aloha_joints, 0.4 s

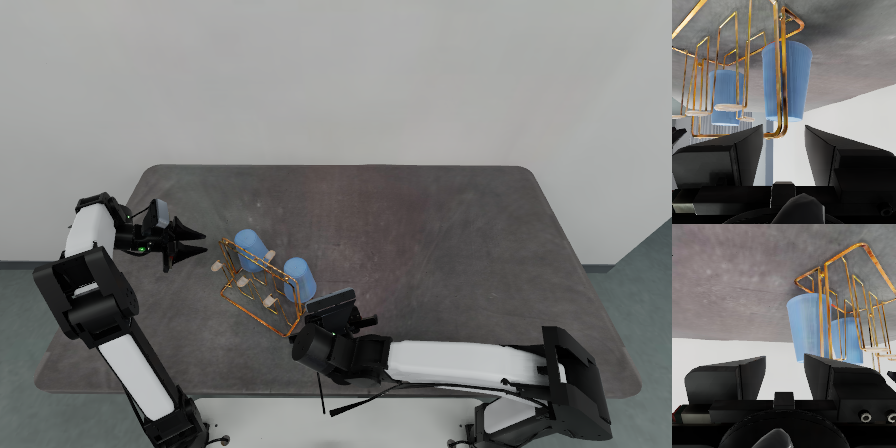R joints 75 90 60 -23 49 45, 216 24 161, 82 20 -53, -23 97 1, 38. L joints 28 114 96 -85 59 107, 377 330 171, 28 -81 -52, 94 33 0, 37. Camera -93 2 823, 63 1 -78, 1 -100 0
[0.483, 1.985, 1.680, -1.478, 1.030, 1.861, 0.43, 1.318, 1.563, 1.039, -0.409, 0.851, 0.785, 0.43]

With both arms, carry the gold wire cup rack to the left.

[0.486, 1.988, 1.685, -1.491, 1.020, 1.863, 0.44, 1.340, 1.322, 0.851, -0.496, 0.870, 0.827, 0.44]
